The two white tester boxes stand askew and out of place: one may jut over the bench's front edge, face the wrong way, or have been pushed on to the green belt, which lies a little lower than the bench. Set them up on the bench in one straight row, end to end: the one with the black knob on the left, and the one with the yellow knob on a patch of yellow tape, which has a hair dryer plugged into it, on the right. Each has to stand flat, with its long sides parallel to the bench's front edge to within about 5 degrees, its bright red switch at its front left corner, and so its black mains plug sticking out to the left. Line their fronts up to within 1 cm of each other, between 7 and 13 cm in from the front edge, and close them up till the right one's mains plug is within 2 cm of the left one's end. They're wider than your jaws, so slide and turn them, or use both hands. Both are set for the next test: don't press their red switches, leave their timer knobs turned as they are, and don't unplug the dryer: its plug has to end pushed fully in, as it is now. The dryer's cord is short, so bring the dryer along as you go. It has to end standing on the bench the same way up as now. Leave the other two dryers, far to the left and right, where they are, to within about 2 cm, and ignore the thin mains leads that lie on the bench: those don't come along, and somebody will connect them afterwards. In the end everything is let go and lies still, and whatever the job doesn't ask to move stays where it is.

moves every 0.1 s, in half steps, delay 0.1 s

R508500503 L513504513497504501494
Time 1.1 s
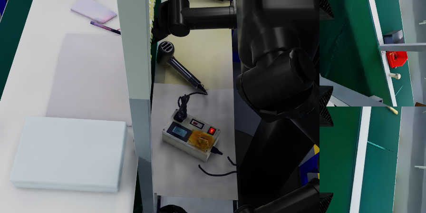C559 R444802491417556495492498600106e578739491 L491781321428559537544497590106e608718339

R517502506500500496500 L524510526494510499494
R530502509500500493500e519490538 L538518545492516497480e529464487
R535500512500500493500e523486550 L544518554489520498482e533454481
R536504510503498492500 L549520554490518496487
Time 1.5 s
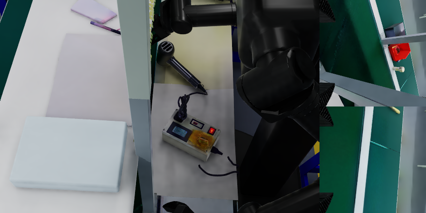C559 R449802493419559495493498600106e581738494 L497783327432561540552502585091e612713338

R541504506501498491500 L545520556490518496479
R545502511501500491500 L543520560489520498483e522460483
R548502518501500491500e530482535 L542520561489522498487e518458476
R549504516501500491500e529480541 L543524564489524495478
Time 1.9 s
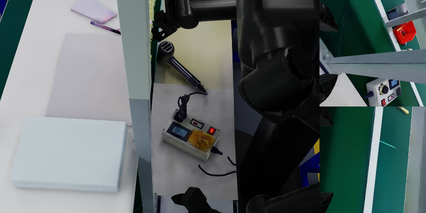C559 R457803494423564495493499600106e586736499 L505787338439566544564508577071e616707336

R551504517502498489500 L536522567488522497482
R549506509500500488500 L533520565489522498486
R547502515502500489500 L529520567489522498478e500478477
R550502514502500489500 L523522569489524498481e494482472
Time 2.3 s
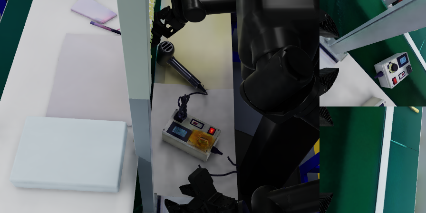C559 R467804497428570495492499600106e592733504 L512792350447571546574514565050e618703334

R546502517501500491500 L522518568489524498486
R547502515499500490500 L515520566489522498478
R551504517500500488500e527480521 L511520573488522497481
R546502517501500491500e523480519 L505516567489520498486
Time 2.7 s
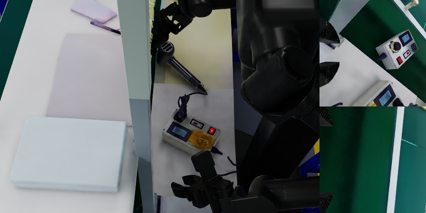C559 R477805499434575495492500600106e597730506 L516797362456577546584517551024e616702330

R546502517501500491500 L497514569491522499483
R552504516502500489500 L493520571488524500487
R547502515501500491500 L492516570491522499492
R545502514501500491500 L489514571491522499492
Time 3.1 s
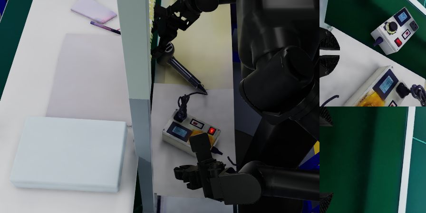C559 R486805502439579496492500600106e602726509 L516801375464581546591520536007e611708329

R549502516500500488500 L483518569488524500494
R545502514500500488500 L479514572491522499500
R544502516501500491500 L476516570491520499500
R547502515501500491500 L471518569489522498500
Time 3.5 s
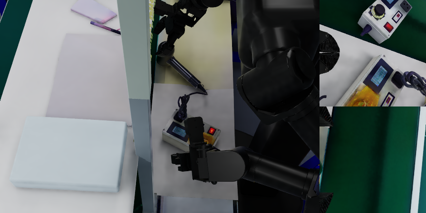C559 R494806505444583496492500600106e605724510 L513804386471585544595521522000e603715329

R549504516502500489500 L472518567489522498500
R539502513501500491500 L469514561491520499500
R530500509 L472512553493516500500
R524500508500500496500 L473510544494512501500
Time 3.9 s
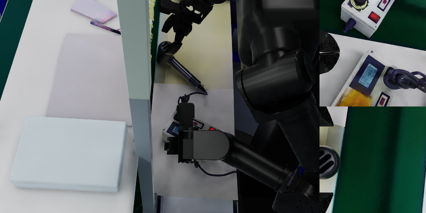C559 R503807507449586496493500600106e610720511 L507808398479589540598521505000e591726333

R520500505 L480508537496510500500
R516498505499500497500 L485506528496508500500
R511500505 L488504519
R507500504 L492504516498504499500
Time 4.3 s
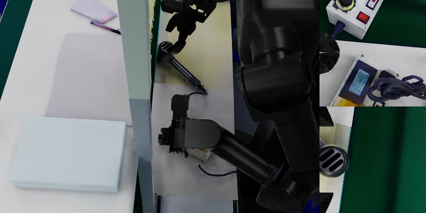C559 R506807508451587496493500600106e611719511 L503810404481590539598521499000e585730336

R508500503501500498500 L493504515498506499500
R508500503 L492502514
R505498503 L493504512498504499500
R505500503499500497500 L494504513
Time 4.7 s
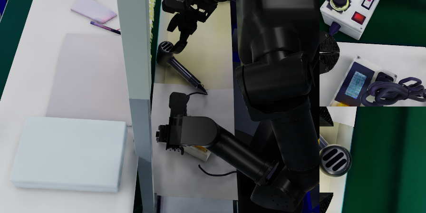C559 R508807508452588497493500600106e612718511 L502811406483591538598520496000e583732337

R505498503 L494502513499504502500
R502498504 L495502511
L497502508
L498500503
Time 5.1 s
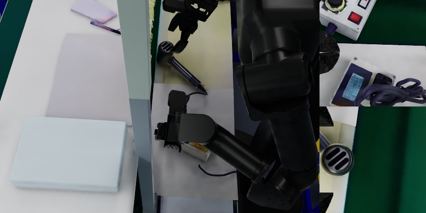C559 R509807509453588496493500600106e612718511 L501811407483591538598521494000e581733339

hold
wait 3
L501514503
L500530504
L503552507499500497500
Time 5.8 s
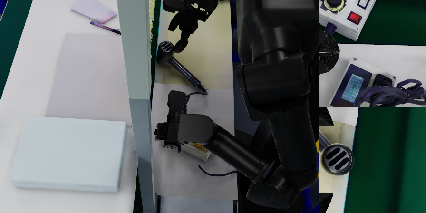C559 R509807509453588496493500600106e612718512 L501814408483591538598521494000e580734340

L502566508
L503548507
L507534511
L508530521
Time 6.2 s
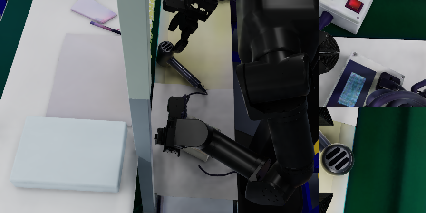C559 R509807509453588496493500600106e612718512 L501823409484591537598520494000e579735342

L511522521
L509508515
L505500519
L505500529
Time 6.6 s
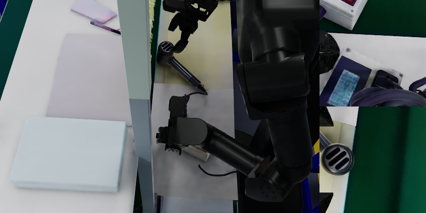C559 R509807509453588496493500600106e612718512 L503827412483592537598520494000e578736345

L509498546501502498500e485508517
L511498554e482510522
L514498561502502497500
L516500562500502496500
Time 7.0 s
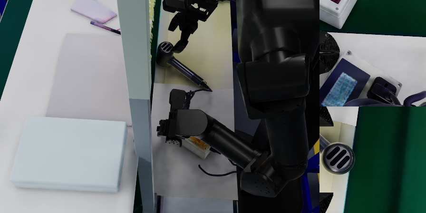C559 R509807509453588496493500600106e612718512 L504826421484592537598519494000e576738349

L519500557500502496500
L523498557501502494500
L530500554501500491500e482506522
L529500551500500493500e479506515
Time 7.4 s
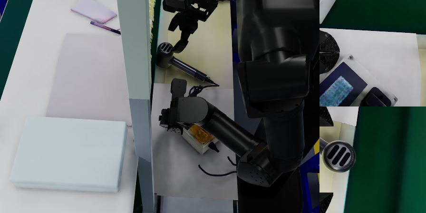C559 R509807509453588496493500600106e612718512 L506826430487592536599516494000e575739355

L523500535
L521500527502502497500
L521500523501502494500
L523500524e485502502
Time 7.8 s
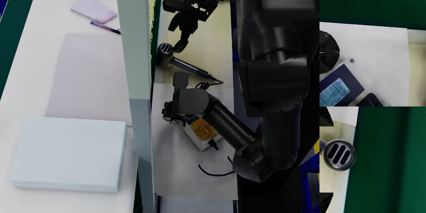C559 R509807509453588496493500600106e612718512 L510826436490593536599513494000e572740358

L521500523e482502498
L516500517
L515500514500502496500
L516502512
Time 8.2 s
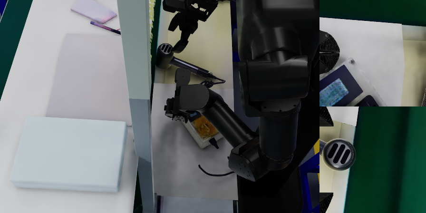C559 R509807509453588496493500600106e612718512 L512826439491593536599512493000e570740358

L518502513
L518502513e483502497
L516500512500500496500e481502493
L512500507
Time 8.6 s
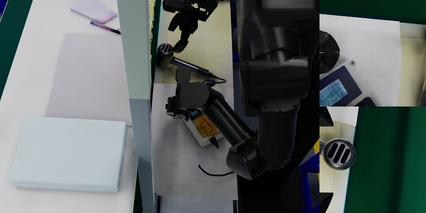C559 R509807509453588496493500600106e612718512 L514826441492593536599511494000e569741359

L508500505
L508500503
L508500503
L508500503
L508500503
L506500501
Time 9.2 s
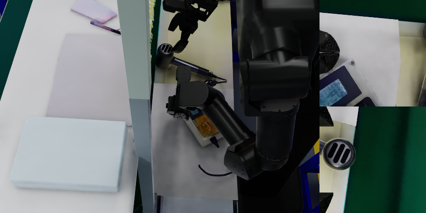C559 R509807509453588496493500600106e612718512 L514826441493593536599510493000e567741358

L504500500
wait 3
R501500498 L495496497
L490490494
R500500496 L484466495
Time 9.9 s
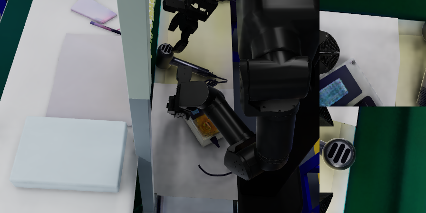C559 R509807509453588496493500600106e612718512 L515826441495593537599508493000e567740357

R500500496 L482444496
R501500494 L486434484502496504514e490496468
R501500494 L497436467502494504508e498492454
R501498494 L496460476501496503506
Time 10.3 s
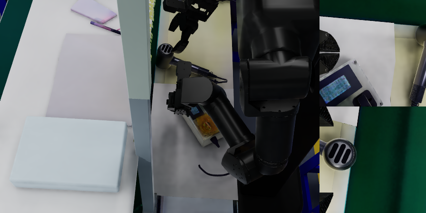C559 R509807509453588496493500600106e612718511 L515814437495593537600508495007e568740353

R501498494 L506482468503492502511
R501500494 L516494444504488500511
R500500496 L518496433504486498509
R500500496 L518494436504484498520
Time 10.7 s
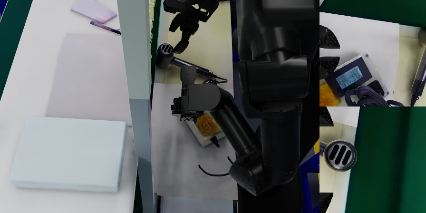C559 R509807508453588496493500600106e613717511 L520812431494592539600506500015e572737345

R500500496 L521496435506484499518
R501500494 L526498431506484499513
R501500494 L529498434506480499524
R502500497 L535498437505478496521
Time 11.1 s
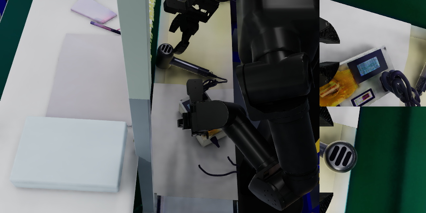C559 R510807507453588496493500600106e613717511 L528812418492590544599503512038e585729334

R502500497 L537500441505480496516
L541498450506478499522
R500500496 L551498456507476497518
R500500496 L545500465506480494513
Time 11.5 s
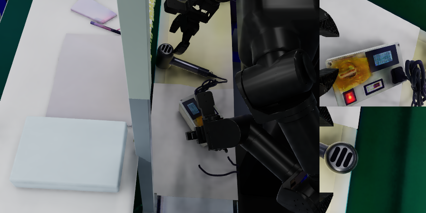C559 R510807507453588496493500600106e613717511 L539811410489587548596497527064e598720329

R500500496 L537502474505482496508
L531500488504482498500
R502500497 L532500494504484498500
L522500495503486499500
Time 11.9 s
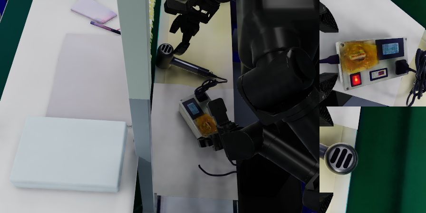C559 R510807507453588496493500600106e613717510 L548811409488585551593492537071e607712328

L515502491500490500500
L504504493499494502500
L499504494499494502500
L500502496499494502500
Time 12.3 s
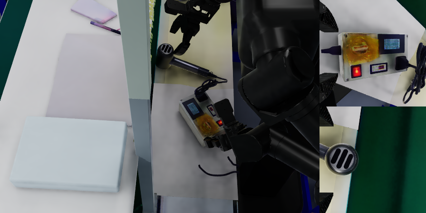C559 R510807506453588496493500600106e614717510 L552811409486585551591490541072e610709329

L500502496500494500500
R501500498 L500502496
L499504494499494502500
L500504496499494502500
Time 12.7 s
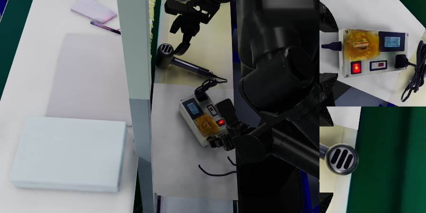C559 R510807506453588496493500600106e614717510 L554811410486584552589488544072e612707330

L499504494
L493502493
L490502494
L488502493
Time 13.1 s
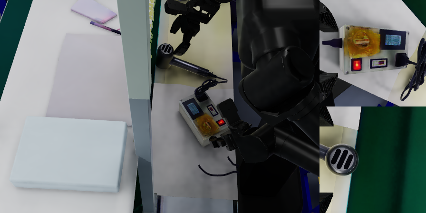C559 R510807506453588496493500600106e614717510 L555811410485584552589488545072e613707331

L488502493
L488502493
L488502493
L490502494
L493502496
L495500497
hold
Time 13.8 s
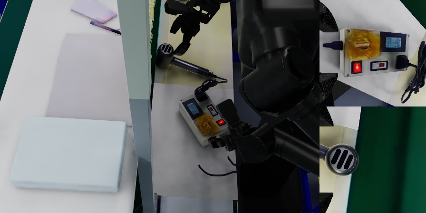C559 R510807506453588496493500600106e614717510 L554811409485585551589489545072e613707331

hold
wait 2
R494512499 L499508502
R487526499 L499516502
R477548500 L501530503502498501500
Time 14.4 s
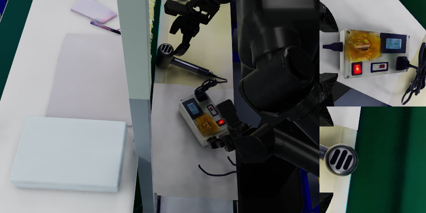C559 R510809506453588496493500600106e613718510 L554812409484585551589490545072e613707331

R468562499 L502540504
R478542498 L504530500
R485528498 L500534504
R486528500 L499546509
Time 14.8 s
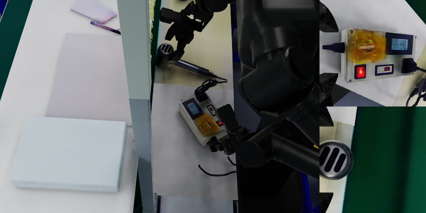C559 R505817506453588496493500600106e607723510 L553818409483584551588490546072e612710333

R491522499500500500471 L500544512
R496508500500500500471 L495534516
R500502500500500500460 L493518522
R499502502501500498460 L495508520
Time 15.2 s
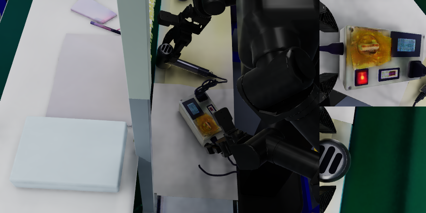C559 R504820505453588496493500600076e605724509 L552826412483584551588490546072e609715336

R501502503501500498472 L497502517
R502502501498500499478 L500500512
R504498505500500500478 L496498514
R508492510500502500478 L492498516503506499500
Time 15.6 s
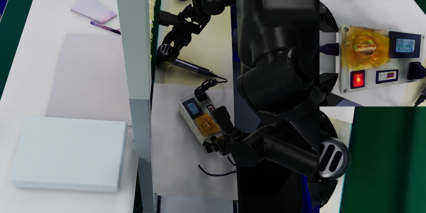C559 R503820506453588496493500600071e606724510 L551827413483585550588490546072e607718338

R519488523500504500490 L478496528503516499500
R520484536500506500490 L467496534502522501500
R526488545500508500490 L453494546503528502500
R530492550502510501490 L451496552502532501500
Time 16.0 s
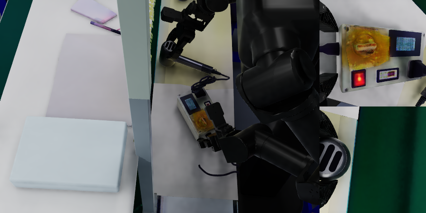C559 R509819511454589498497500600071e609721510 L546827418491584553594489533072e600723338

R538496549502510501490 L448496557502534501500
R540496546499510502490 L451496559502534501500
R538498545500510500490 L455496564502532501500
R533498542500510500490 L462496561502530501500
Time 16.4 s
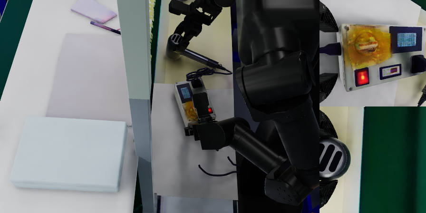C559 R517819520453588502503500600071e614717509 L536827428503585553599489511072e586732341

R519496526500506500490 L477494545502520501500
R514496527500506500490 L487496537502514501500
R510498530 L494498536501514498500
R510498532502506501490 L495496539503512499500
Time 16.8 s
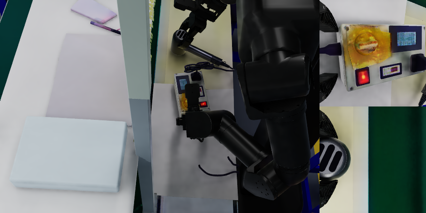C559 R520819525454589503507501600071e617715509 L531827435509585552599490499072e577736345

R509498527 L494496532503510499500
R503496521499504502490 L499498525501508498500
R503496518 L501498522500506500500
R500496519 L505498519
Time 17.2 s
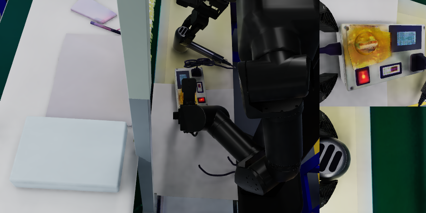C559 R522819529454588504510501600071e618714509 L529827439511585552599490494072e573738348

R499496516502502501490 L507498516
R498496518 L507498516501504498500
R498496518 L507498516e481502500
R498496515500502500490 L505496515e482502498
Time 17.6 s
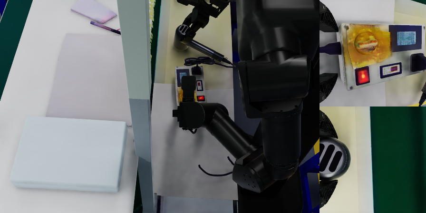C559 R523819531454588505511500599071e618714509 L529827441512585552599490494072e572739350

R495496511 L505496510
R496496507 L506498506
R494494506 L505498503
R494494506 L504498505
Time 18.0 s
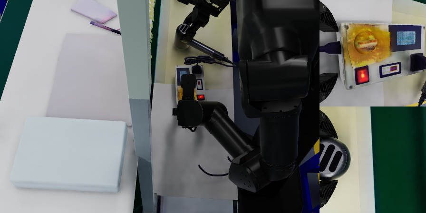C559 R523819532454589505511501599071e618714509 L529826442512585552599490493072e570739350

R494496506 L506498506
R494496501 L507498504
R497498501 L505498503
R497498501 L503498502
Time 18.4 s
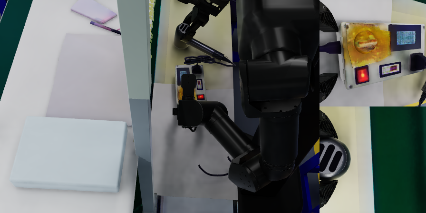C559 R523819533454589505511500599071e618714510 L530826443513584552599490493072e569739350

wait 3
R501500506 L501500510
R505500510 L502500520
R516500524 L502500539
R525502532 L502500550
R530504540 L501500559
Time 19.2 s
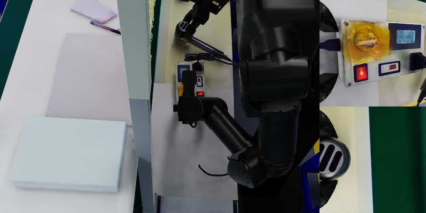C559 R523818535453588505511501599071e618713510 L530826448513584552599489492072e569740353

R527504536 L500500557
R520504524 L500500538e478504520
R510504522 L499500528500498500500e477502511
R505504522 L498502527
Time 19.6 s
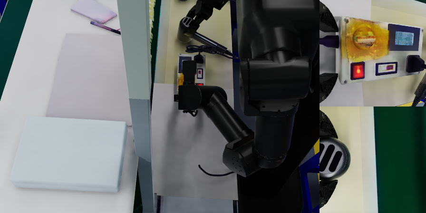C559 R527818541453588505511501599071e618711512 L531826458513584553599489493072e566741361

R503502521 L498502522
R494504513 L500500512
R488504509500498500490
R486504508 L497502498e482500491
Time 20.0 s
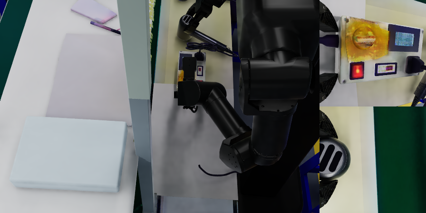C559 R526818544453588505511500599071e617711514 L531826461513584553599489493072e564741363

R491506506 L497502498e479500489
R496506502 L495502497
R497508501 L497502498
R497510501
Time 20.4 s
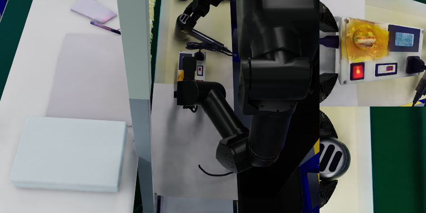C559 R524819545453588505510500599071e615712515 L531826461513584553599490493072e562741362

R496510502
R499508502 L497502498e479500489
R502508501 Le480500487
R503508499501500498531
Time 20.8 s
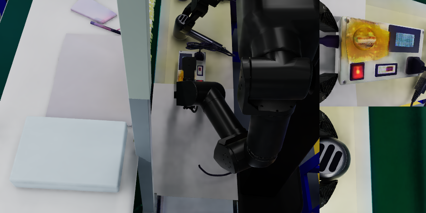C559 R522820546453588505510500599071e614713515 L531826461513584553599490493072e561741361

R503506499501500498531
R503504499500500500527
R506504499498500499512
R508506498
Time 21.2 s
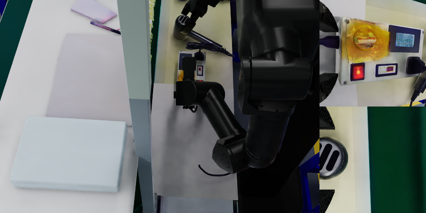C559 R521819546452588505510500599101e614714515 L531826461513584553599489493072e560741361

R512508500
R507504500
R504504498
R504502498
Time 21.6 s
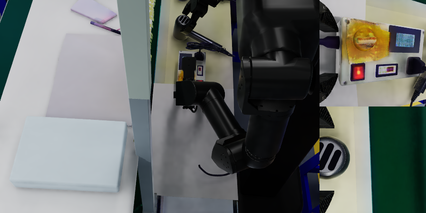C559 R522820546453588505510500599101e614714515 L531826461513584553599489493072e559741361

hold
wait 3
R506492499 L500498496
R510482499 L500496493
R517464499 L501488491
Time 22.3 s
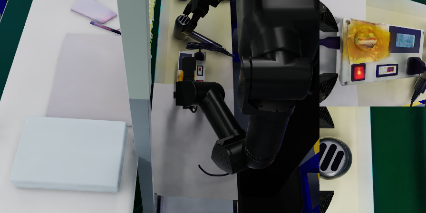C559 R524819546453588504510501599101e616712515 L530826460512584553599490493072e559741360

R522450499 L502482489
R515452495503496502500 L500478481499498502500
R504456490504492505500 L497478475498498503500
R470474479505482510493 L495482462497496508493e501494461
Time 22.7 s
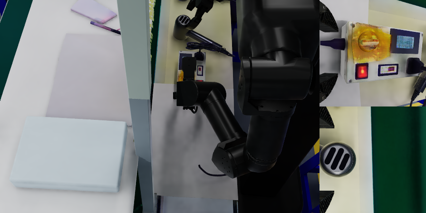C559 R527811545452588504509500600101e620708515 L530822457511585552599491494072e560741357

R444490472508472514493 L492488453496494510493e502492454
R456500475504480509494 L497494467497498505494
R458504476504482509492 L492494467496498507492
R444504472506476513494 L486496454494496510494
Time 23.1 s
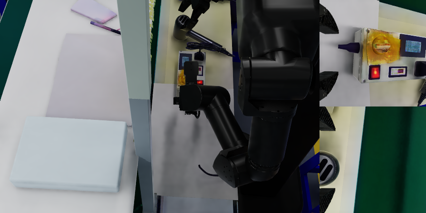C559 R518809540445583500493496600094e618707517 L528820449504587550600497497065e561739349

R449504473504478512500 L489500458495496508495
R450506471505478510493 L485498460496496507493
R442506464510474511495 L476496452495494508494
R450502467506478509500 L477498457495494508495
